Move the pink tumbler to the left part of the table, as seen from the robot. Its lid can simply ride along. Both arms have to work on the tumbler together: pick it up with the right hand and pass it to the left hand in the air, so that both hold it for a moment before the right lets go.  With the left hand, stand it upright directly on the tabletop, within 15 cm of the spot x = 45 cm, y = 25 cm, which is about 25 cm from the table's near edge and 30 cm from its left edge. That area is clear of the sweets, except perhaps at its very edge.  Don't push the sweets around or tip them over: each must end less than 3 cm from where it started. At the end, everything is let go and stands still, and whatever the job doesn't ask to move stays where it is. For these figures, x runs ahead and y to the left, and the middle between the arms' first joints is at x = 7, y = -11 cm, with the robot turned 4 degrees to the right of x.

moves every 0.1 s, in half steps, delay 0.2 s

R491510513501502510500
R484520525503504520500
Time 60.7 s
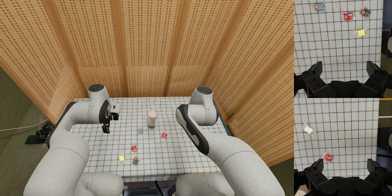C549 R570693366500600498502498400085e573607250 L448693366502600498501498400085e447607249

R475540544504506534500
R466548554505508542500
R460554564509510549500
R458556567509510551500
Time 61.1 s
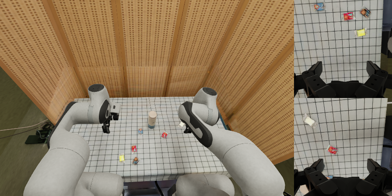C549 R565699373478598501496501400085e576604258 L448693366502600498501498400085e447607249

R456558567509510553500
R453558569508510555500
R453556569509510553500
R454556567509510553500
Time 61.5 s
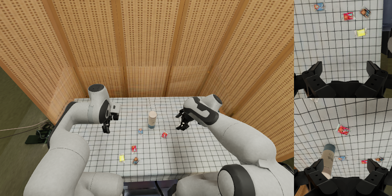C549 R556711387444582510487503401085e580601278 L448693366502600498501498400085e447607249

R452558565511510553500
R454558563511510553500
R456556553509510549500
R457552547509508545500
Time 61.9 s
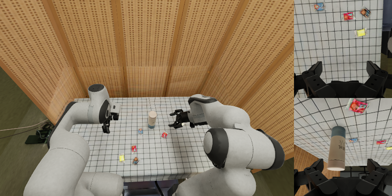C549 R546723399419555520478502403085e576603305 L448693366502600498501498400085e447607249

R468540534508508535500
R474532524504506526500
R483516513503504516500
R488510507503502510500
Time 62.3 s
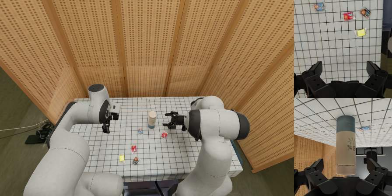C549 R539732406409531527472500404085e570612327 L448693366502600498501498400085e447607249

R496506504
hold
hold
hold
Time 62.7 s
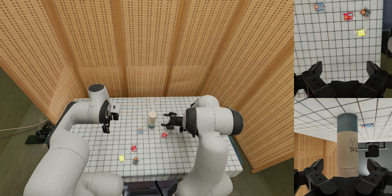C549 R538733407408526528471500404085e569615331 L448693366502600498501498400085e447607249

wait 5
R470498502
R439496506
R425496507
R439502510
R461506511
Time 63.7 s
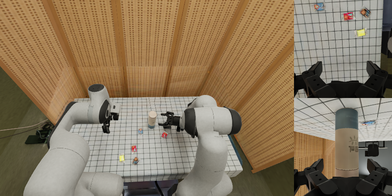C549 R527733408407526527472500404085e567615331 L448693366502600498501498400085e447607249

R469510512
R469510510
R473506508
R482504505
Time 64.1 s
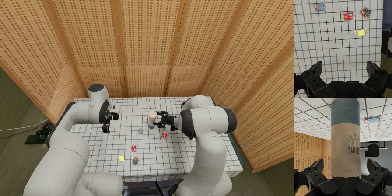C549 R520734410407526528471500404085e564615331 L448693366502600498501498400085e447607249

R490504503
R490504503
R488504503
R486506505
